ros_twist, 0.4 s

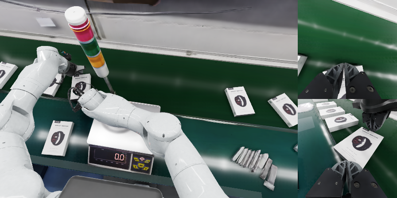R 412 357 27, 34 60 -73, 86 -52 -2, 0. L 575 426 22, 39 -7 -92, 22 -96 17, 0. Camera 99 -42 791, 43 6 -90, 14 -99 0

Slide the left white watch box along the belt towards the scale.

right_twist: {linear: {x: -0.088, y: 0.039, z: -0.003}, angular: {x: 0.02, y: -0.01, z: 0.24}}
right_gripper: {position: 0.000}
left_twist: {linear: {x: -0.086, y: 0.016, z: 0.003}, angular: {x: 0.06, y: 0.07, z: -0.11}}
left_gripper: {position: 0.000}
